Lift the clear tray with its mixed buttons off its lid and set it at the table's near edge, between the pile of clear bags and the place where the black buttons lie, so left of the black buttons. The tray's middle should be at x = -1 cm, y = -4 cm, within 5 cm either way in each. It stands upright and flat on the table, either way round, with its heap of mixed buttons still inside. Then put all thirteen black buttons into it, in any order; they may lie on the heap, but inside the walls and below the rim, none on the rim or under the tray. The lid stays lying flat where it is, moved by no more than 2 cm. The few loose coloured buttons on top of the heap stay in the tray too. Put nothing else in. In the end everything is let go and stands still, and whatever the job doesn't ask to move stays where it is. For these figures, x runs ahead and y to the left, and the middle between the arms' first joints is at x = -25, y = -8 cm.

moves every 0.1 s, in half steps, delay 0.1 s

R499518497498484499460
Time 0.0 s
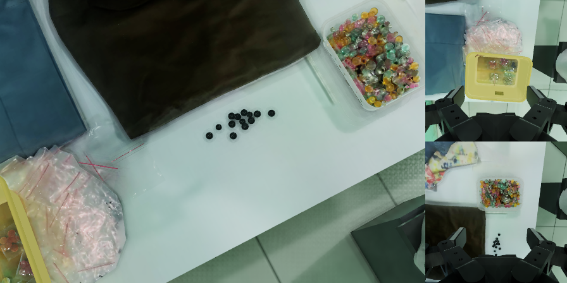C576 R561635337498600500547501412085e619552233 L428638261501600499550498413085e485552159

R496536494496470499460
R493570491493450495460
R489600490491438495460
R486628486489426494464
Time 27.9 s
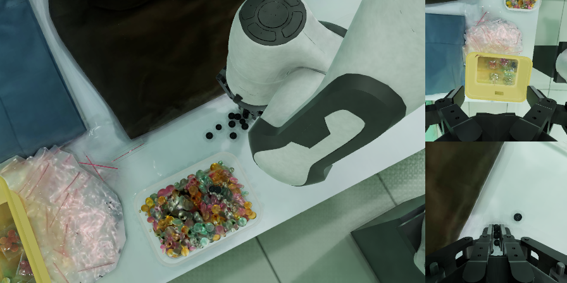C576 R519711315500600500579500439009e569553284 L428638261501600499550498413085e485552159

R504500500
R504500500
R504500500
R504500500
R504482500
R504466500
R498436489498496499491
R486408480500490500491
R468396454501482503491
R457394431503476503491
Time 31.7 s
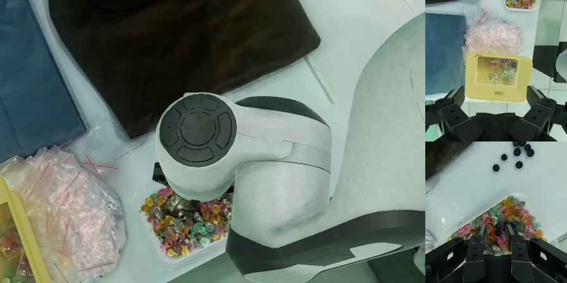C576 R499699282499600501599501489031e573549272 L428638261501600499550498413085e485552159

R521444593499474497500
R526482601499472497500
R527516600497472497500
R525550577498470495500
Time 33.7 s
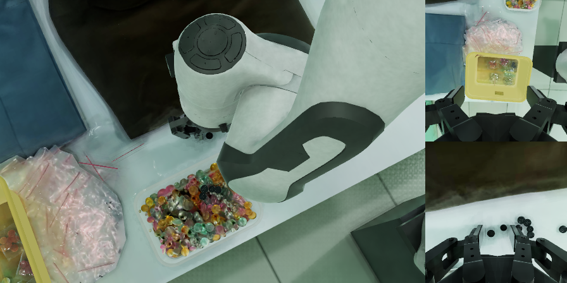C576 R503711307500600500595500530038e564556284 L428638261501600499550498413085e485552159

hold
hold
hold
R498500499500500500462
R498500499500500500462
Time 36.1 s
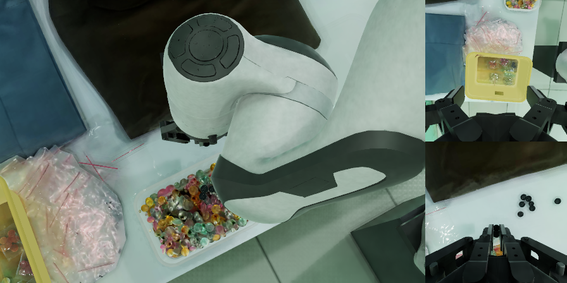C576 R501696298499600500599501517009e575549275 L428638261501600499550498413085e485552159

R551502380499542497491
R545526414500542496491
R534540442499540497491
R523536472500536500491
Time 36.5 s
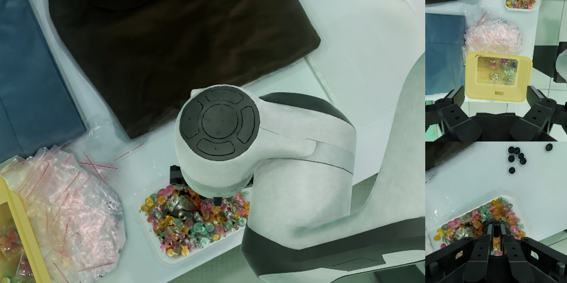C576 R505696280500600500600500498009e579547269 L428638261501600499550498413085e485552159

R517532489500532500491
R512522496500522500491
R511512500500514500491
R510504502500508500491
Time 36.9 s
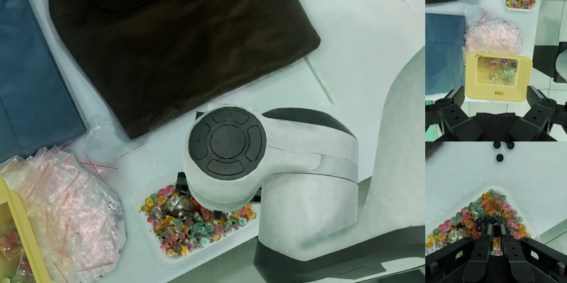C576 R506701278500600500599500485009e576548270 L428638261501600499550498413085e485552159

R509500503
R509498503
R509498503
R509498503
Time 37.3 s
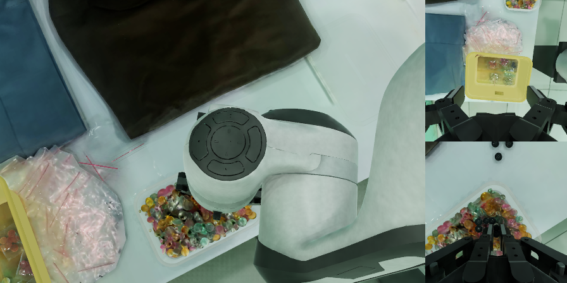C576 R507701278500600500599500483009e575548270 L428638261501600499550498413085e485552159

R508498503
R506496502
R504496501
R502496501
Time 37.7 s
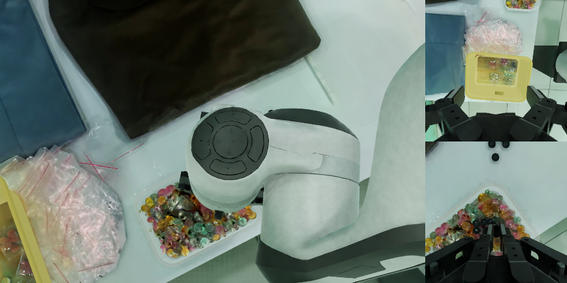C576 R507702278500600500598500482009e576548271 L428638261501600499550498413085e485552159

R502494501
R502494501
R500496500
hold
hold
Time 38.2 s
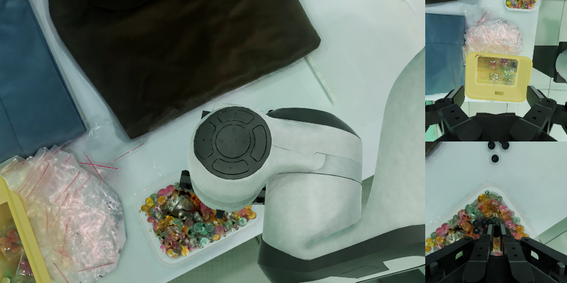C576 R507701278500600500598500482009e576548270 L428638261501600499550498413085e485552159

hold
hold
R502484501501506498527
R501468503501510498527
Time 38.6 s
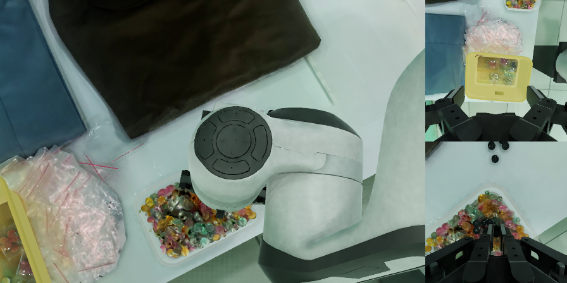C576 R507701278500600500598500482010e577548270 L428638261501600499550498413085e485552159

R503450527501518498526
R507436550499522497517
R513446580499528497509
R516460602499528497500
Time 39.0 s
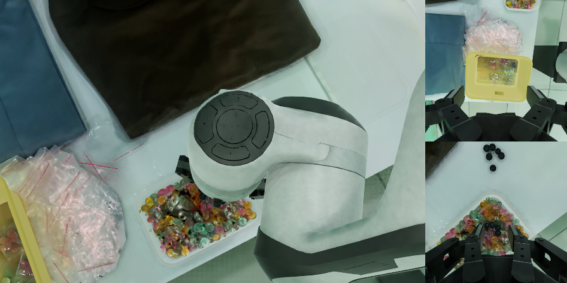C576 R507695282499600501596501473036e581546269 L428638261501600499550498413085e485552159

R519494611499530497500
R519524611497530497500
R513556592495528496500
R503580578497528497500
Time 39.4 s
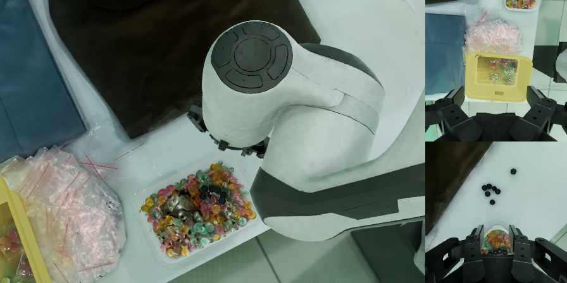C576 R511692298499600502590502457036e585546270 L428638261501600499550498413085e485552159

R491590552496526499500
R486592533497526497500
R482578519497524497500
R481562512498522499500
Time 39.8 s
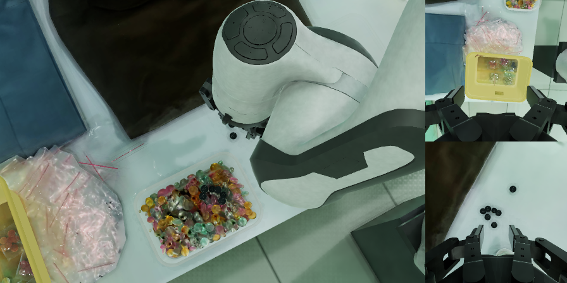C576 R514702306500600501583501445036e577549278 L428638261501600499550498413085e485552159

R479546509498514499500
R480536508500506500500
R481528506
R481524506
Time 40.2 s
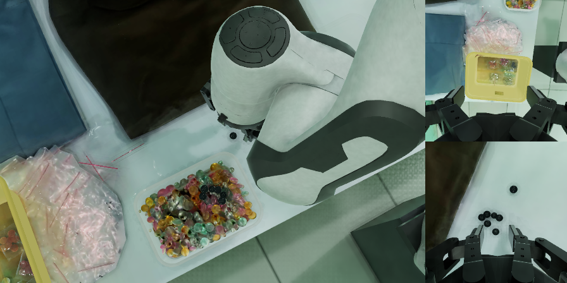C576 R513707307500600500579500439036e572551281 L428638261501600499550498413085e485552159

R483522505
R483522505
R485522505
R485522505
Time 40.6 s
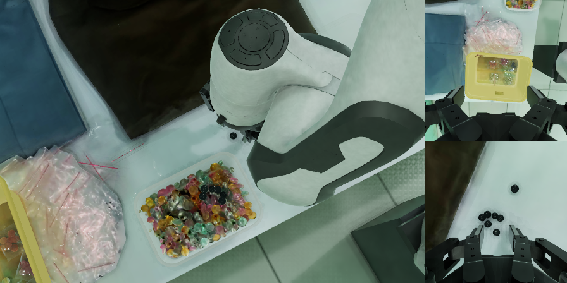C576 R513708307500600500579500439036e571552282 L428638261501600499550498413085e485552159

R485520505
R488520504
R486518503
R485518505
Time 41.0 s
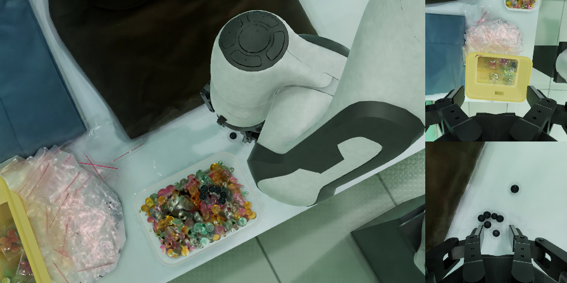C576 R513709307500600500579500439036e570552282 L428638261501600499550498413085e485552159

R485518505
R487516506
R488516504
R490512503
R495508502
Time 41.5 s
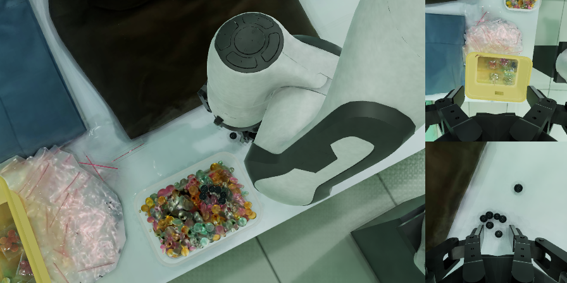C576 R512710307500600500579500439036e568553283 L428638261501600499550498413085e485552159

hold
hold
R500496500
R501494498
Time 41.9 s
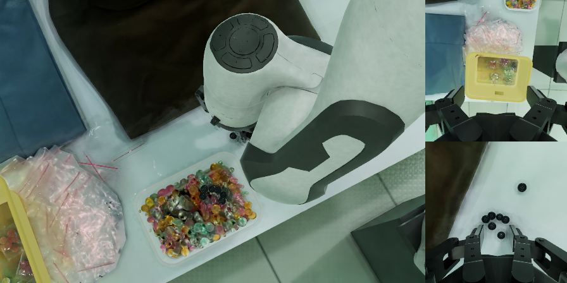C576 R511712307500600500579500439036e567554284 L428638261501600499550498413085e485552159

R503494499
R503494499
R503494499
R503494499
R503494499
R503494499
R503496499
R503496497
R505498498
R505500498
R505500498
R503500497
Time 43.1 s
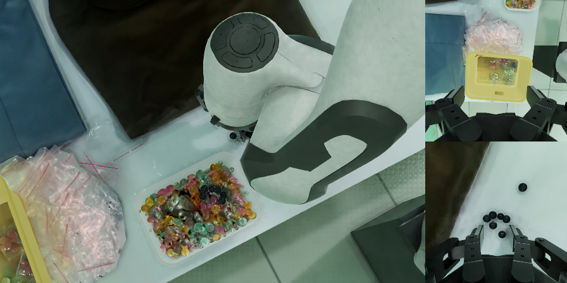C576 R511711308500600500579500439036e567554284 L428638261501600499550498413085e485552159

hold
hold
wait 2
R500500500500500500464
R500500500500500500464
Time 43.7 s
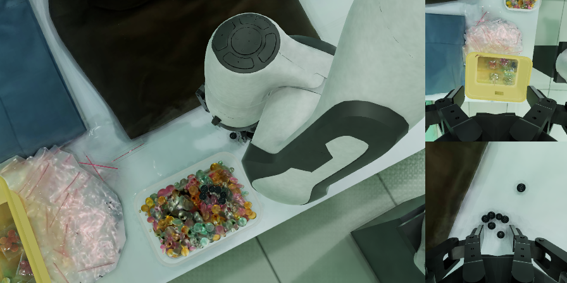C576 R512711307500600500579500439034e567554283 L428638261501600499550498413085e485552159

R500500500500500500468
R500500500500500500476
R500500500500500500485
R500500500498500499491
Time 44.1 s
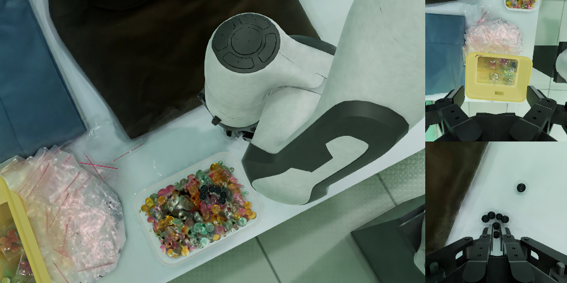C576 R512711307500600500579500439009e567554283 L428638261501600499550498413085e485552159

R500500500498500499491
R500500500498500499491
hold
hold
hold
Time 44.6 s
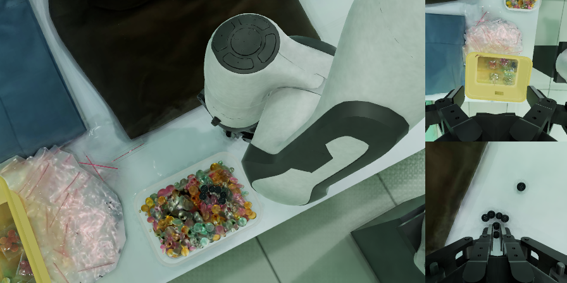C576 R511711307500600500579500439009e567554283 L428638261501600499550498413085e485552159

hold
R500480500
R498460499
R491426490500496500491
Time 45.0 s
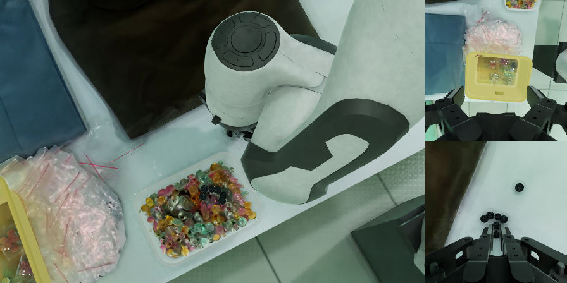C576 R512710307500600499579499438009e569553283 L428638261501600499550498413085e485552159

R486400480502494501491
R471392451502490501491
R460394423503486503491
R449424396501484503491
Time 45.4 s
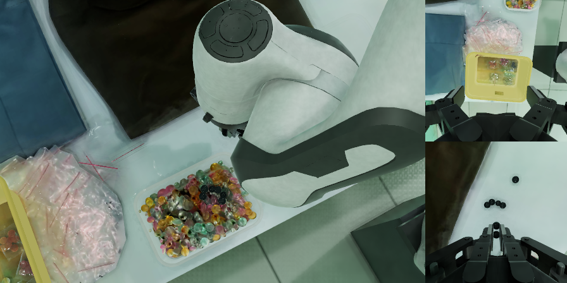C576 R509698303501600499580499440009e577549277 L428638261501600499550498413085e485552159

R443454379502484501491
R444498381500486500491
R442530391500488500491
R454556423498488499491
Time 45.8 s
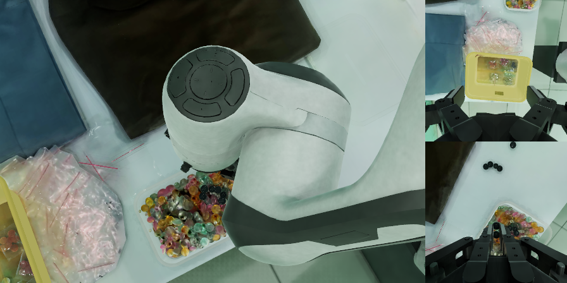C576 R501690286500600500585500448009e582546269 L428638261501600499550498413085e485552159

R459574451500488500491
R465572479500490500491
R471562491499492502491
R474544497
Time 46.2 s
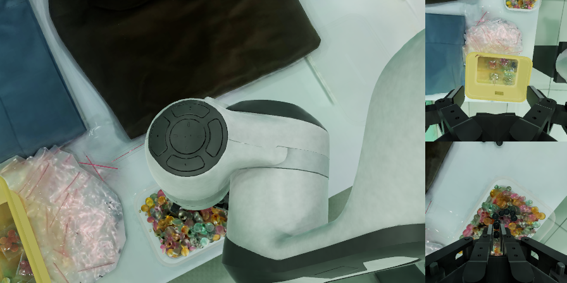C576 R499696278501600500589499454009e576548270 L428638261501600499550498413085e485552159

R476528502
R477520504
R479514505
R481514506
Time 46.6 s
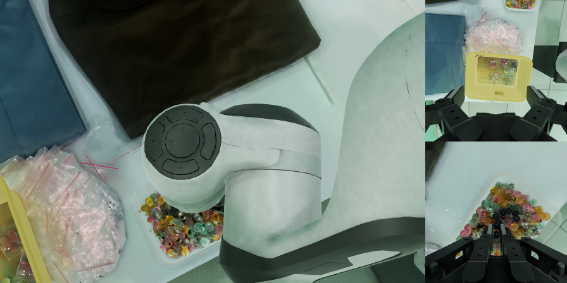C576 R498699277502600499589498455009e572550272 L428638261501600499550498413085e485552159

R482514504
R484514503
R488512498
R492508497
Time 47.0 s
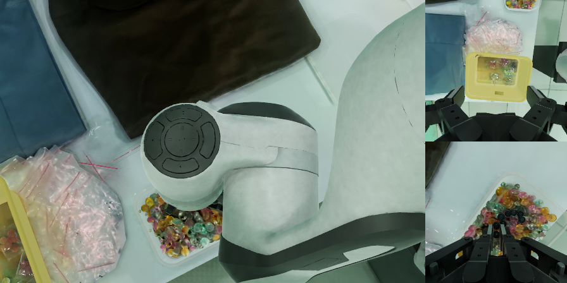C576 R496700278500600500589500455009e571550273 L428638261501600499550498413085e485552159

R497504497
hold
R502496501
R501494503
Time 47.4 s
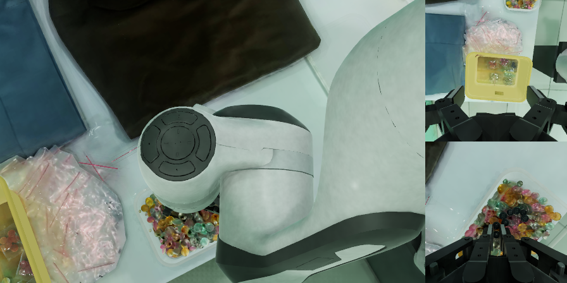C576 R495702278500600500589500455009e569551273 L428638261501600499550498413085e485552159

R501496503
R502496501
R504496501
R504496501
R504496501
R504496501
R504496501
R504496501
R504496501
R504498500
R504498500
R506500500
R506500500
R504500500
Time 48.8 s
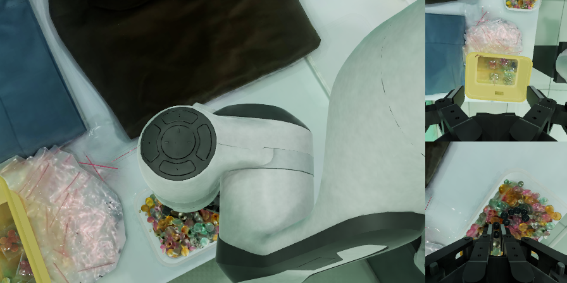C576 R495701278500600500589500455009e569551273 L428638261501600499550498413085e485552159

hold
hold
hold
hold
R506488507501500498514
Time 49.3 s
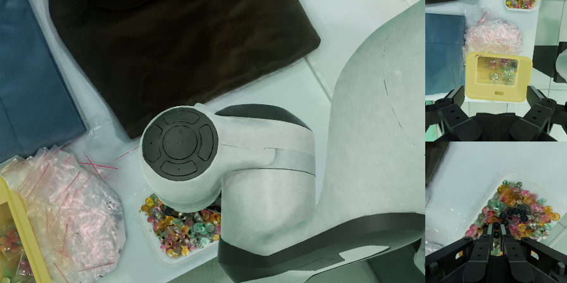C576 R496701278500600500589500455009e570551273 L428638261501600499550498413085e485552159

R512474513501498498513
R531468537501498498513
R549464559498496499505
R570472577
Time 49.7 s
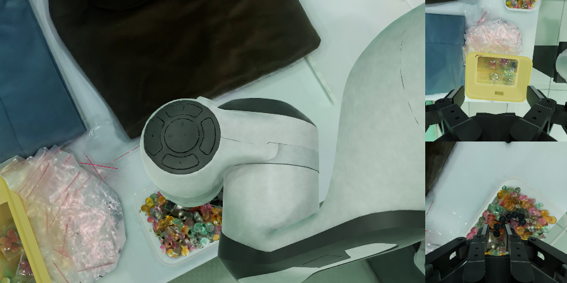C576 R497699281500600501589500455022e572550272 L428638261501600499550498413085e485552159

R583482588498494499500
R589492593500494500500
R590500591500494500500
R586512589499494502500
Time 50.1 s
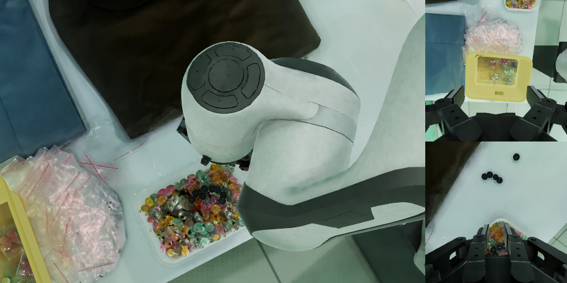C576 R509696294501600501590499456022e580547272 L428638261501600499550498413085e485552159

R583520588499494504500
R574534583499494504500
R565544577499494504500
R546552560499494504500
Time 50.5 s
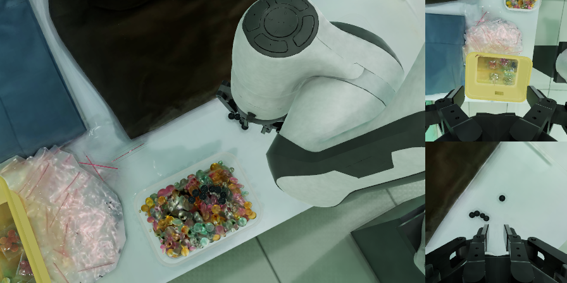C576 R522699308502600500591499458022e583546275 L428638261501600499550498413085e485552159

R531560543499492504500
R514558526499492502500
R503554516499492502500
R496544511499494502500
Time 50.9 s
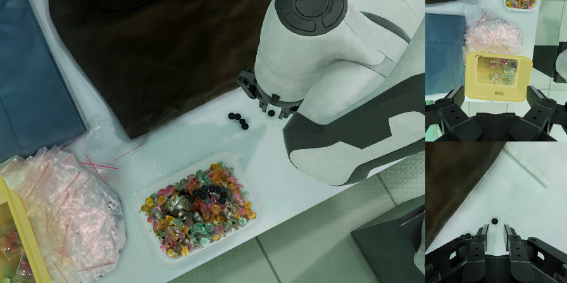C576 R528704314501600500591499459022e581548279 L428638261501600499550498413085e485552159

R492536510
R491530512
R489526513
R489524513
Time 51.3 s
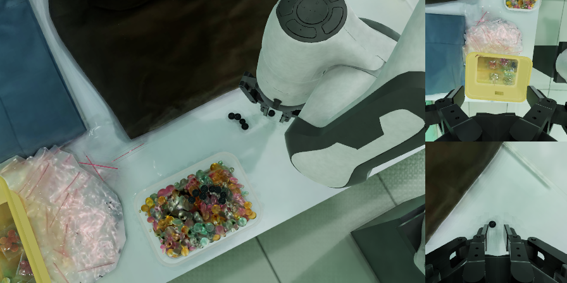C576 R529707313501600499592499460022e578549282 L428638261501600499550498413085e485552159

R489522513
R489522513
R489522513
R489522513
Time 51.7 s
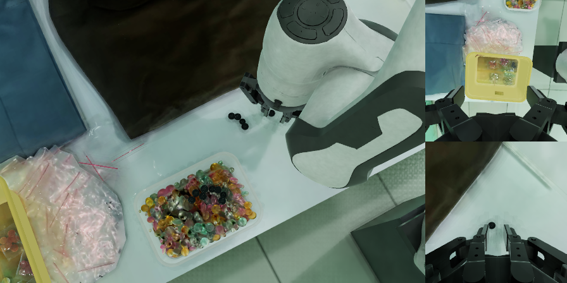C576 R529708313501600499592499460022e577550283 L428638261501600499550498413085e485552159

R490522511
R490520511
R488518510
R488516510
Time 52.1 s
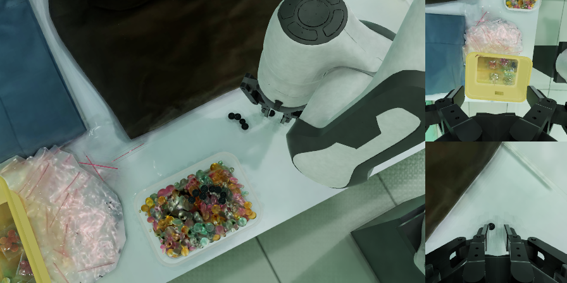C576 R529709313501600499592499460022e577550283 L428638261501600499550498413085e485552159

R488516510
R490516511
R491512507
R494508504
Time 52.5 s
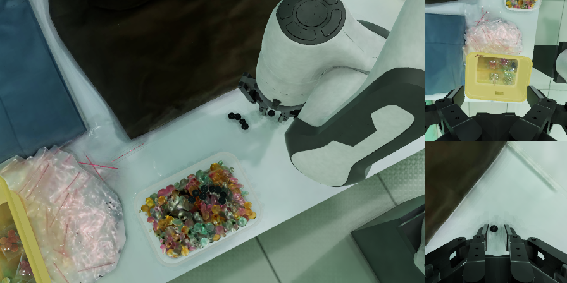C576 R528710314500600500592500461022e575551285 L428638261501600499550498413085e485552159

R496502500
hold
R501496498
R501496498
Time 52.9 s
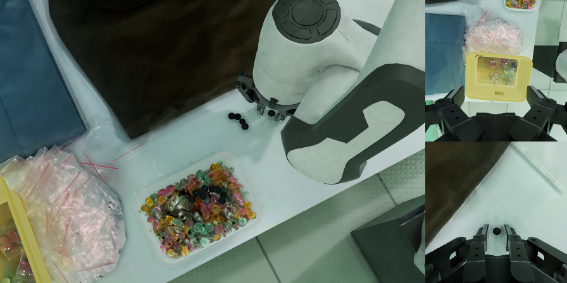C576 R528711315500600500592500461022e574552286 L428638261501600499550498413085e485552159

R501496498
R501496498
R501496498
R503496499
R503496499
R503496499
R503496499
R503496499
R503496499
R503496499
R503498499
R503498497
R503500497
R503500497
hold
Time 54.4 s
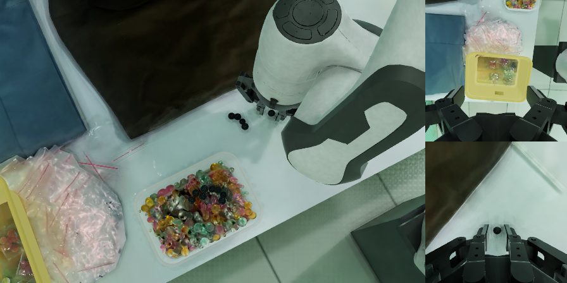C576 R528711315500600500592500461022e574551286 L428638261501600499550498413085e485552159

hold
hold
hold
R500500500500500500478
R500500500500500500478
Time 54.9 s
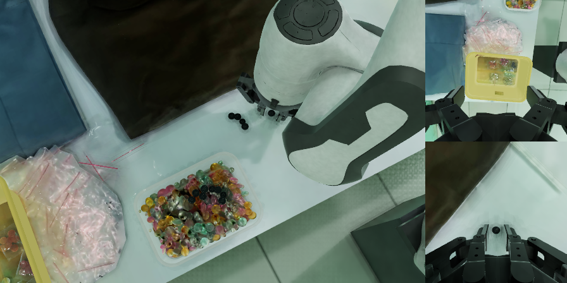C576 R528711315500600500592500462020e574551286 L428638261501600499550498413085e485552159

R500500500500500500482
R500500500500500500490
R500500500500500500491
R500500500500500500491
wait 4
R500482500
R500464500
R490440481501496498491
